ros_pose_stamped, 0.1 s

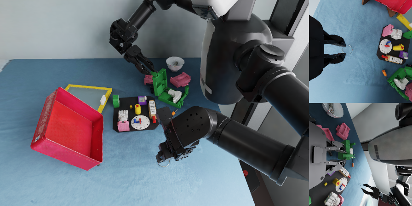R 323 -143 154, -71 48 -51, 56 83 -1, 27. L 268 298 43, 12 -32 -94, -94 -35 0, 24. Camera 315 703 724, -1 -73 -68, -100 1 0
right_pose: {position: {x: 0.3227, y: -0.1427, z: 0.1540}, orientation: {x: -0.257, y: -0.830, z: -0.143, w: 0.473}}
right_gripper: {position: 0.0271}
left_pose: {position: {x: 0.2677, y: 0.2978, z: 0.0425}, orientation: {x: 0.809, y: -0.563, z: 0.142, w: 0.096}}
left_gripper: {position: 0.0240}

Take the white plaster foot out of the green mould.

right_pose: {position: {x: 0.3261, y: -0.1389, z: 0.1741}, orientation: {x: -0.302, y: -0.848, z: -0.120, w: 0.418}}
right_gripper: {position: 0.0282}
left_pose: {position: {x: 0.2676, y: 0.2976, z: 0.0425}, orientation: {x: 0.809, y: -0.563, z: 0.142, w: 0.097}}
